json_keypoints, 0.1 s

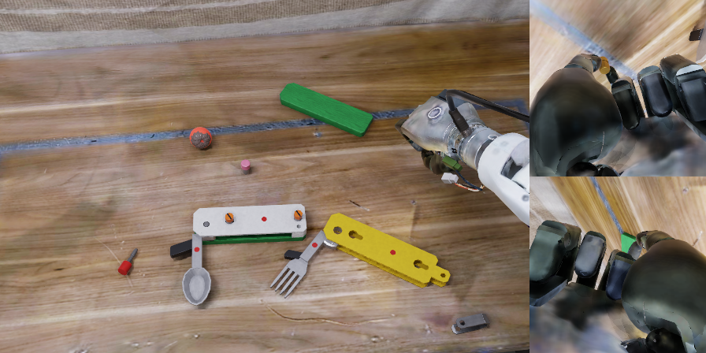R 546 -285 148, 31 -19 -93, -93 -26 -26, 0, tips -3 -155 237, -5 -159 236, 5 -144 145, 30 -140 147, 46 -147 132. L 461 472 56, -1 0 -100, 100 -9 -1, 11, tips -42 154 229, -42 174 228, -22 150 141, 1 149 140, 15 160 128. Camera 29 42 881, 57 -9 -82, -15 -99 0
{"right": {"points": [508.8, -262.8, 259.3, 555.6, -282.5, 150.1, 537.0, -287.7, 144.9], "thumb": [-2.9, -154.9, 236.5], "index": [-5.1, -159.1, 236.3], "middle": [4.7, -144.0, 145.3], "ring": [29.8, -139.6, 146.7], "little": [46.4, -147.1, 132.5]}, "left": {"points": [462.1, 471.7, 175.8, 476.7, 470.3, 55.7, 445.9, 473.1, 55.9], "thumb": [-42.2, 153.6, 229.5], "index": [-41.6, 174.3, 228.4], "middle": [-21.8, 149.8, 141.5], "ring": [0.9, 149.0, 140.3], "little": [15.2, 159.9, 128.1]}}

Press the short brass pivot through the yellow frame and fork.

{"right": {"points": [504.2, -227.8, 255.4, 555.2, -257.4, 150.4, 536.8, -262.9, 144.9], "thumb": [-3.0, -154.6, 236.7], "index": [-5.1, -159.0, 236.2], "little": [46.3, -147.3, 132.4]}, "left": {"points": [476.0, 434.3, 186.1, 486.0, 433.0, 66.1, 466.2, 435.5, 66.0]}}
